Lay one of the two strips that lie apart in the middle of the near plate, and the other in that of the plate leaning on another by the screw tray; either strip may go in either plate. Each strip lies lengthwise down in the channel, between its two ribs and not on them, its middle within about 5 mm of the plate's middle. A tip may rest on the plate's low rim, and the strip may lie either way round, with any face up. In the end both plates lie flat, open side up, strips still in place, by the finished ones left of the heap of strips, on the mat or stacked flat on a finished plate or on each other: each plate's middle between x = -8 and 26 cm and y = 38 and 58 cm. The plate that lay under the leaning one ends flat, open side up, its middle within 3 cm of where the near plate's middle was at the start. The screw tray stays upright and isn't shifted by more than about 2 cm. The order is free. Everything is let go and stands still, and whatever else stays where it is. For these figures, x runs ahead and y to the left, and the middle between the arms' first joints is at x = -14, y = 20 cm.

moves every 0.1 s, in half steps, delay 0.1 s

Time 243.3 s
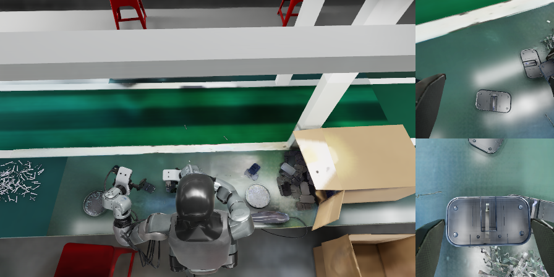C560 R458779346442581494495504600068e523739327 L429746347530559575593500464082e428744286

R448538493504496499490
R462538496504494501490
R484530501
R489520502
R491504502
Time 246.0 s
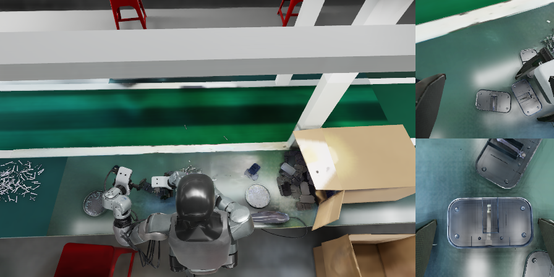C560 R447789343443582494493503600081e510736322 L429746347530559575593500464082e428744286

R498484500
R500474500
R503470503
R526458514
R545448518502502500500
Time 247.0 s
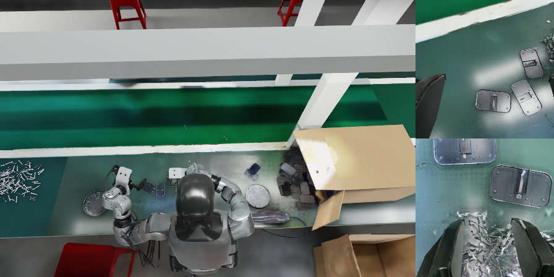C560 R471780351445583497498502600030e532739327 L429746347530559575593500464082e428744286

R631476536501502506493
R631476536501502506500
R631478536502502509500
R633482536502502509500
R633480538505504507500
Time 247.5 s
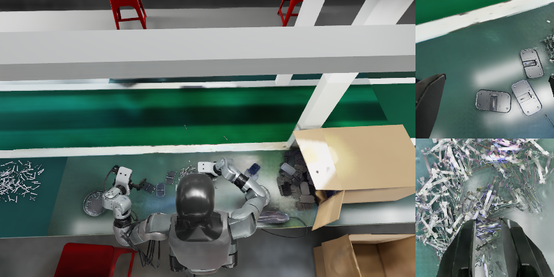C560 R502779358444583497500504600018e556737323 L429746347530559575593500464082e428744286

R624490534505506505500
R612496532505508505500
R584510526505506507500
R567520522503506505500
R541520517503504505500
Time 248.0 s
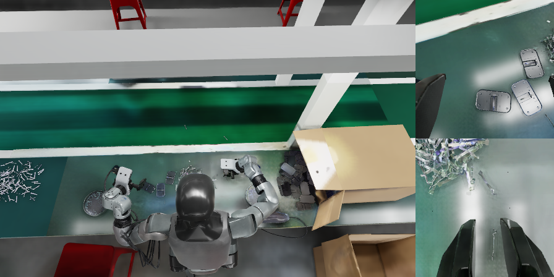C560 R526782362443582499502503600018e565734318 L429746347530559575593500464082e428744286

R524516513503504503500
R514506511
R510500510
R508496510
R506494509
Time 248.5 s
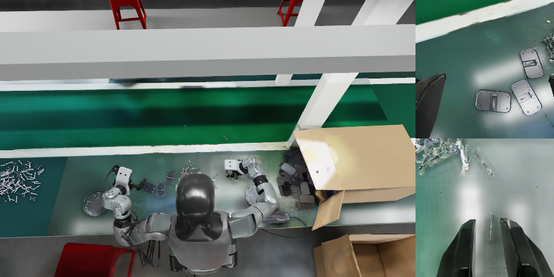C560 R528785363441581499503503600018e565735318 L429746347530559575593500464082e428744286

R509494508
R509494508
R507494508
R507494508
R505496505
R503498503
hold
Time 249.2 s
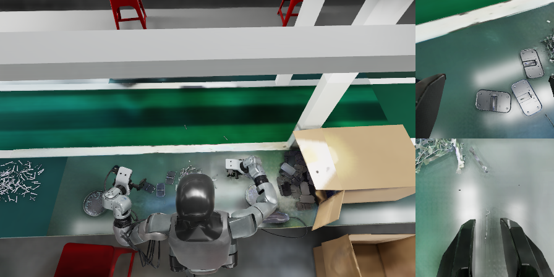C560 R529785364441581501504502600018e565735318 L429746347530559575593500464082e428744286

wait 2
R500510500500502500492
R498520500500506500492
R498528500500506500495
R497530497
R497524495
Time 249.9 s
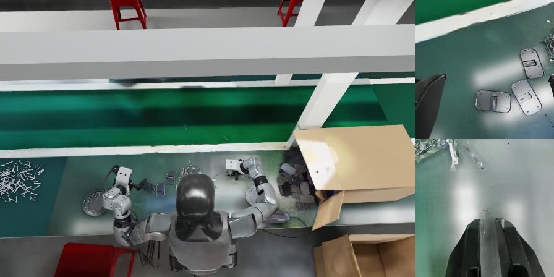C560 R530787364441581503507501600011e564736317 L429746347530559575593500464082e428744286

R497520493
R497512493
R497508493
R495508493496498499489
R495508493496500499489
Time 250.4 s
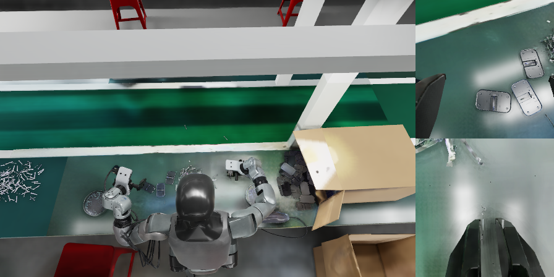C560 R530789364441581503507501600006e564736318 L429746347530559575593500464082e428744286

R497508497
R497508495
R497508495
R497508495
R501494496
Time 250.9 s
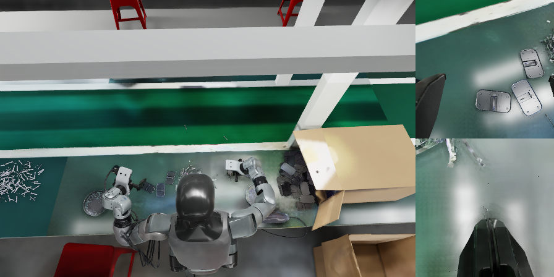C560 R530789364441581503507501600000e564736317 L429746347530559575593500464082e428744286

R503482497
R526466501496514499500
R547452508496528501500
R572456517495544503500
R583466522493552505500
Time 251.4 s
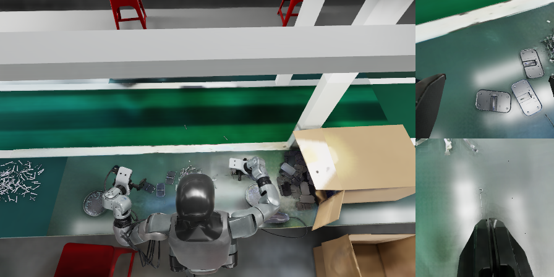C560 R536784365444583507518503598000e567734316 L429746347530559575593500464082e428744286

R591482523493556505500
R597490527493558503500
R587496523493550503500
R580500519495546503500
R566502516497536503500
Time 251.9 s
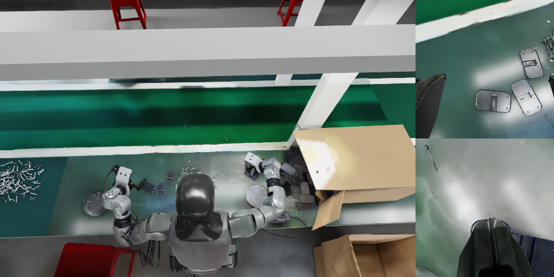C560 R555783369449583523553509584000e570731313 L429746347530559575593500464082e428744286

R554506514497530503500
R537508510499520504500
R520512504500512502500
R507506504
R501500504
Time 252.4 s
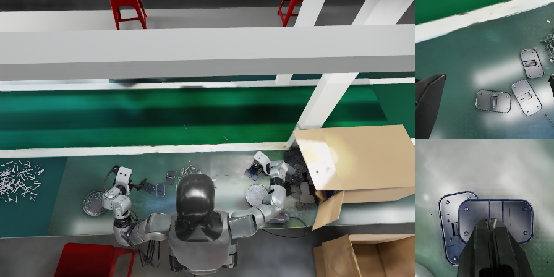C560 R564785371453583530567512573000e570731315 L429746347530559575593500464082e428744286

R499498504
hold
R500496502
hold
hold
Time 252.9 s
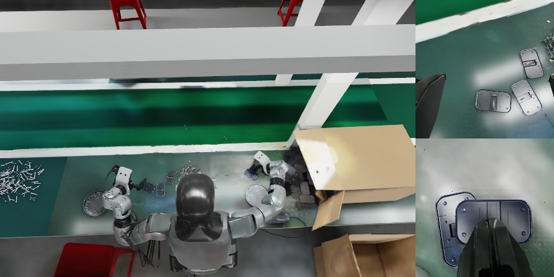C560 R564785371453583530567511573000e569731315 L429746347530559575593500464082e428744286

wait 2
R494492499500496500514
R488484498502492500513
R467482491502480500510
R448484485504470501500
R424488482506456499500
R411494477506448499500
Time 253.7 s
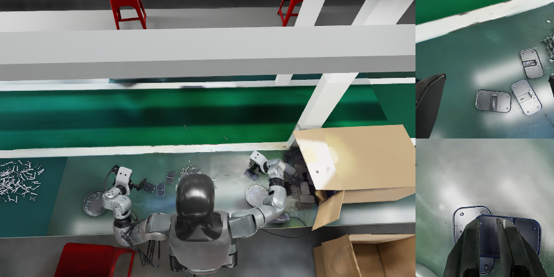C560 R558782370449582526557509582012e570731314 L429746347530559575593500464082e428744286

R407500476506446499500
R405506474506444499500
R413512477506450499500
R425516480506456501500
R442524484504466501500
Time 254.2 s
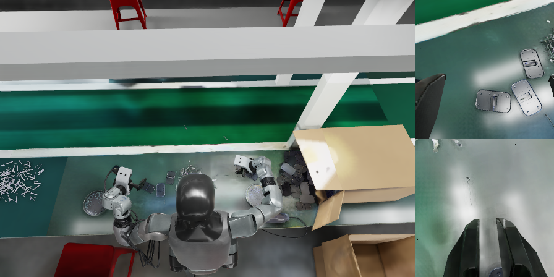C560 R538782366442581510522504597012e568733315 L429746347530559575593500464082e428744286

R456530487502472500500
R477530491500484500500
R489528494500492500500
R497516497
R497508497
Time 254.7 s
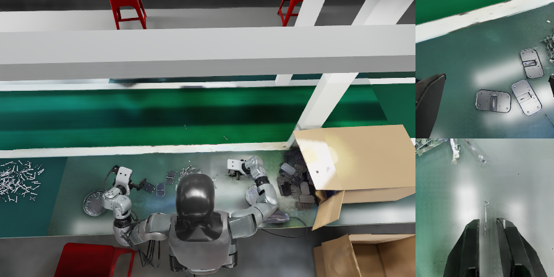C560 R531787364441581503507502600012e565735317 L429746347530559575593500464082e428744286

R497504497
R497504497
R497504497
R497504497
R497504497
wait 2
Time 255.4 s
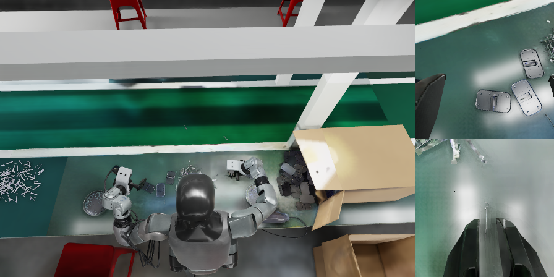C560 R531788364441581503507502600012e564736317 L429746347530559575593500464082e428744286

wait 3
R500502498
R500506498
R500506500
R500506502
R500504500
R500502502
R500502502
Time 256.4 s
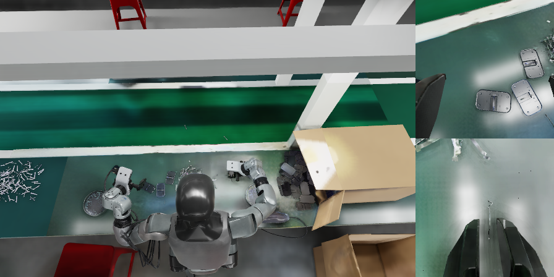C560 R531789363441581502507503600012e564736317 L429746347530559575593500464082e428744286

hold
R500502502
hold
R500504502
R500504502
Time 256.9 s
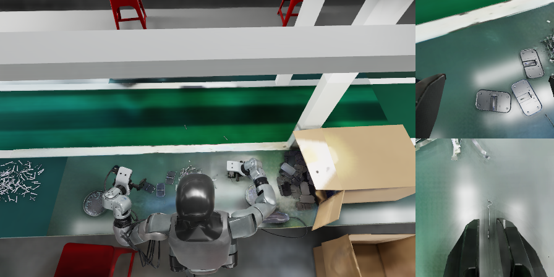C560 R531789363441580502507502600012e564737317 L429746347530559575593500464082e428744286

R500500500
R500500500
hold
hold
R500500500500500500487
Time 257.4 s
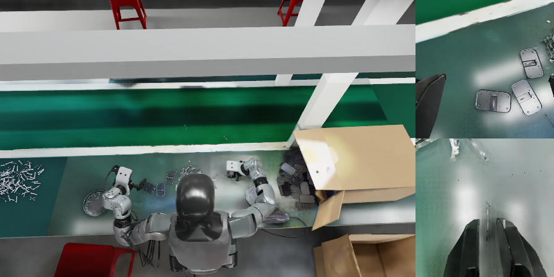C560 R531789364440580503507502600012e564737317 L429746347530559575593500464082e428744286

R502500500500500500487
hold
hold
hold
hold
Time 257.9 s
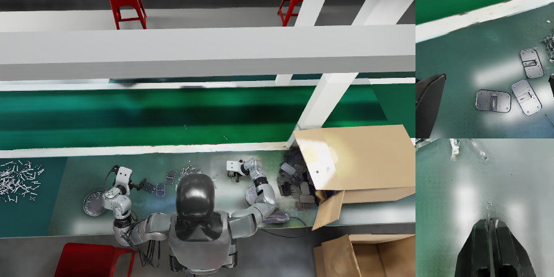C560 R531789364440580503507502600002e564737317 L429746347530559575593500464082e428744286

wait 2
R500496500
R500490500
R500482500
R500474500
R498478502
R496484501
R498492502
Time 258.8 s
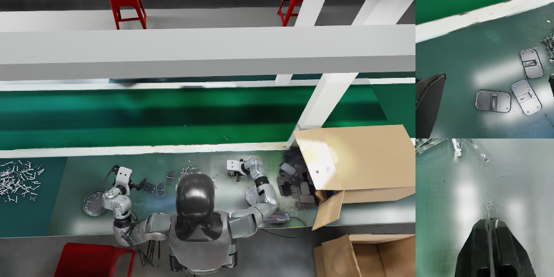C560 R531787363442581502507502600002e565736317 L429746347530559575593500464082e428744286

R497492503
R499494504
R499494504
R497494503
R498496502
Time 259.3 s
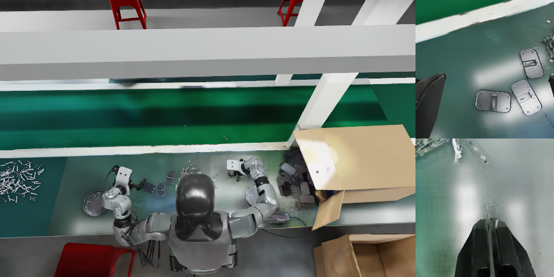C560 R531787364441581502507502600002e565736317 L429746347530559575593500464082e428744286

hold
hold
hold
hold
R506490501500502500498
R510480502500506500498
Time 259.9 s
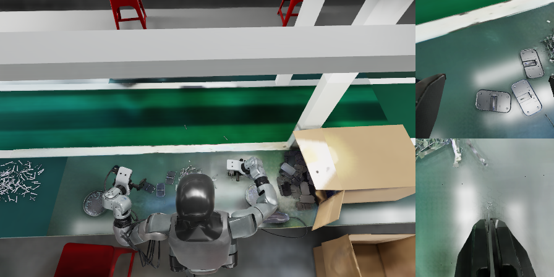C560 R531786364441580503507502600002e565735317 L429746347530559575593500464082e428744286

R531474507496518499498
R551474509494530499498
R575480514492544498498
R586486518492552500498
R592494521491554502498
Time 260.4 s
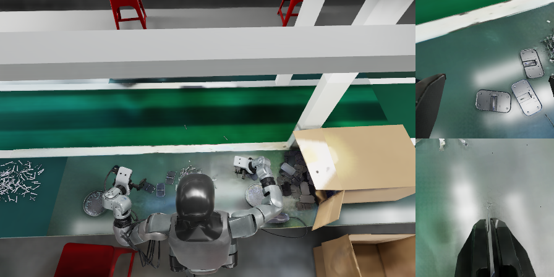C560 R541781366443581511526504597002e569732314 L429746347530559575593500464082e428744286

R595502522491556502498
R590508517492550500498
R581510513492546500498
R567514510494536501498
R555518510496530501498
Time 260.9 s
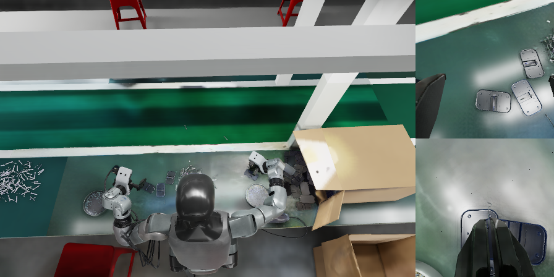C560 R559781370449582526558510581002e571730313 L429746347530559575593500464082e428744286

R536520505496518499498
R520522500496510499498
R511518496
R505514495
R503510495
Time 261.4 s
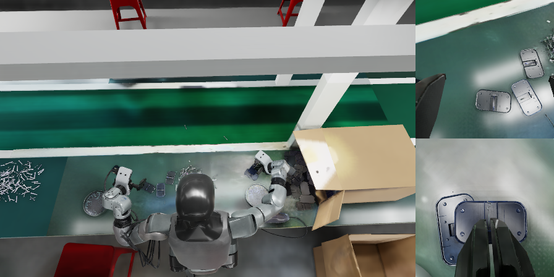C560 R565784372451581532567512574002e569731315 L429746347530559575593500464082e428744286

R501508494
R501508494
R501508496
R503508497
R503506497
